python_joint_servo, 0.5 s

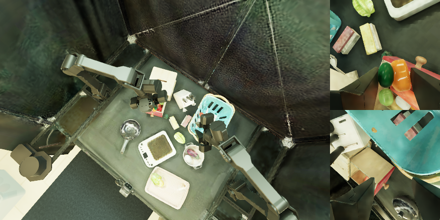R joints -10 77 60 -31 -6 113, 129 -112 181, 17 66 -73, -64 -49 -59, 38. L joints 3 86 74 -53 13 69, 90 120 169, -6 -47 -88, -63 70 -33, 27. Camera -68 -57 971, 22 15 -96, 58 -82 0
right.servo_j([-0.178, 1.339, 1.053, -0.544, -0.101, 1.980])
right.gripper.move(0.038)
left.servo_j([0.055, 1.494, 1.287, -0.924, 0.224, 1.211])
left.gripper.move(0.027)

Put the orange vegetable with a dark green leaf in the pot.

right.servo_j([0.085, 1.129, 0.519, 0.367, 0.004, 1.714])
right.gripper.move(0.053)
left.servo_j([-0.095, 1.335, 0.872, -0.035, 0.209, 0.559])
left.gripper.move(0.016)
